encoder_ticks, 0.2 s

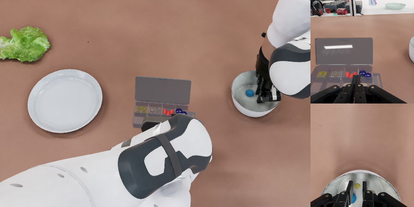R joints 12 34 16 -114 -13 148 120, 532 -231 18, 0 0 -100, -99 -11 0, 21. L joints -96 53 37 -106 80 152 -146, 447 -14 31, 87 -4 -50, -5 -100 0, 1. Camera -3 -6 854, 51 4 -86, 5 -100 -2
2182,2438,2229,745,1897,3730,3419,21,959,2647,2465,838,2961,3777,382,1

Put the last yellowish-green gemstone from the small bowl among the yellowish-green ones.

2182,2439,2229,748,1897,3729,3419,0,959,2647,2465,838,2961,3777,382,0
